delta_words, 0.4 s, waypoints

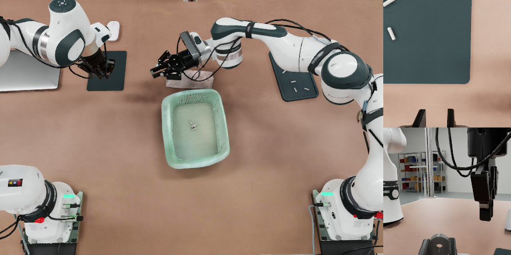R -146 890 556, -90 0 -44, -44 1 90, 22. L -349 903 554, 0 100 -1, 100 0 0, 25. Camera 1035, 0 94 35, 100 1 0

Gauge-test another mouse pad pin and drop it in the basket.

R right 0 tipaway 0 close 22 L left 85 down 72 away 66 ccw 19 close 1
